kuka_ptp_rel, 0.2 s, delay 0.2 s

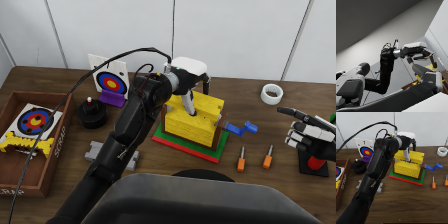R joints -43 -73 72 -5 107 -6 15, 436 -250 236, 12 87 48, 87 14 -47, 73, tips -5 92 187, -5 184 182, -14 122 115, -33 124 111, -52 128 109. L joints -45 -1 -10 4 63 14 -66, 523 -44 184, -9 -36 -93, 87 -47 10, 57, tips 10 102 184, 8 178 179, 17 123 114, 36 124 110, 55 128 108. Camera -3 21 815, 61 2 -79, 4 -100 0

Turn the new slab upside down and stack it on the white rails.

R: PTP_REL {A1 0.04, A2 0.02, A3 -0.09, A4 0.00, A5 -0.04, A6 0.06, A7 -0.01}
R: GRIP(80.7)
L: PTP_REL {A1 0.27, A2 -0.11, A3 -0.01, A4 0.51, A5 0.06, A6 -0.35, A7 0.70}
L: GRIP(38.3)
